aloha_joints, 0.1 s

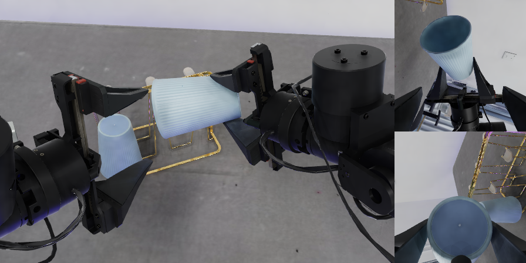R joints 34 70 56 -6 -15 85, 316 -44 275, 61 71 -35, -24 -25 -94, 62. L joints -65 54 52 -13 -28 -109, 218 41 313, 79 -56 -26, 33 2 94, 87. Camera -39 -49 622, 65 7 -76, 11 -99 0
[-1.127, 0.945, 0.900, -0.231, -0.496, -1.906, 0.99, 0.594, 1.217, 0.974, -0.098, -0.269, 1.478, 0.71]

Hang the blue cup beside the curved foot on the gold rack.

[-1.124, 0.943, 0.893, -0.247, -0.496, -1.909, 1.00, 0.586, 1.288, 1.080, -0.212, -0.270, 1.259, 0.52]
